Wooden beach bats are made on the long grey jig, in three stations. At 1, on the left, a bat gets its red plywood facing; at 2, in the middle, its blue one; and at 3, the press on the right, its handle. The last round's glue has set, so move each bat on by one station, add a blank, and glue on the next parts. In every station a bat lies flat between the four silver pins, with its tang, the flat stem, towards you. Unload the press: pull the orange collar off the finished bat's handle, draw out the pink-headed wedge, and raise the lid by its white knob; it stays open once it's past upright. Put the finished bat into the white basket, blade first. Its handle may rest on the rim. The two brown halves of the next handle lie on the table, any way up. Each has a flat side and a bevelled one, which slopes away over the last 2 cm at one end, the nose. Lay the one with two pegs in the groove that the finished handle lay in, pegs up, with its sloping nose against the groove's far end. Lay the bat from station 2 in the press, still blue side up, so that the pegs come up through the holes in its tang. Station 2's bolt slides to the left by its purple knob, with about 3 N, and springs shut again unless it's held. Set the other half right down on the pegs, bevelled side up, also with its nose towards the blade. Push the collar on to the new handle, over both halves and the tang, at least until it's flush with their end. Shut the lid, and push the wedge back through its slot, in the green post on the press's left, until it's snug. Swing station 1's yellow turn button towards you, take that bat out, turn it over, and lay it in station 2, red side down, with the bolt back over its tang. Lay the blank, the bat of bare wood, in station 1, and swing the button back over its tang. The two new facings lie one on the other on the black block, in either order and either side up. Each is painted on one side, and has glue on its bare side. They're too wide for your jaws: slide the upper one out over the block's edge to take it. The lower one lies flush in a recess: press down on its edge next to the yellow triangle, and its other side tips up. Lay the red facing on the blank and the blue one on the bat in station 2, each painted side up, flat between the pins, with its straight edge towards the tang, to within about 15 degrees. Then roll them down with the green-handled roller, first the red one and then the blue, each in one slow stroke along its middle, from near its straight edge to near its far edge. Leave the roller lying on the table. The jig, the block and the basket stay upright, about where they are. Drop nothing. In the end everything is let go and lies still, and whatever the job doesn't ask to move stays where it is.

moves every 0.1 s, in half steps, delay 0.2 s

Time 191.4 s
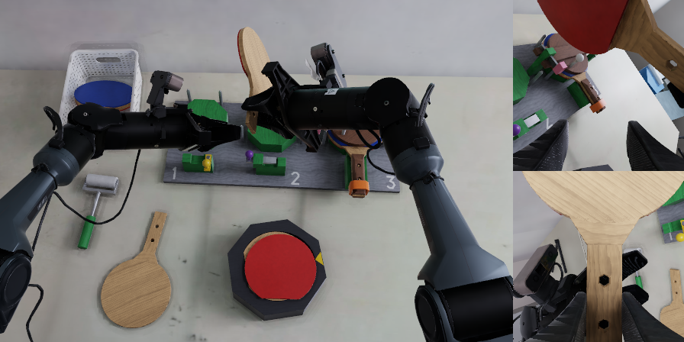C562 R496663362423554533547584473024 L489679365588540524546436438045

R538578499509490451490 L505574516539528519500
R540578503511492451490 L505574516537528520500
R543578507511492451490 L505574516540528521500
R543580507509492451490 L505574516540526521500
R545580509509492451490 L503576518540526521500
